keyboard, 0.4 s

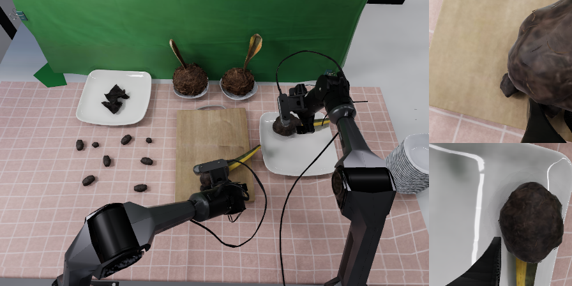R 257 762 535, -15 95 28, -13 -30 94, 90. L 21 823 311, -11 91 40, 96 0 27, 27. Camera 863, 2 87 50, 100 -2 0

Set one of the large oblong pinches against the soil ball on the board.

L> a7 r33 s10 k1 e3 j1
